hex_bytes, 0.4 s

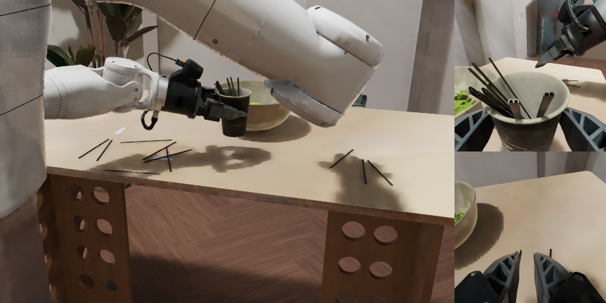R 229 358 1074, 28 64 72, 91 7 -41, 15. L 21 346 1071, 95 25 16, 16 0 -99, 63. Camera 450, 0 38 92, 100 0 0

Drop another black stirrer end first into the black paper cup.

76694192C6BD6D6879CEC80080080080080080060A
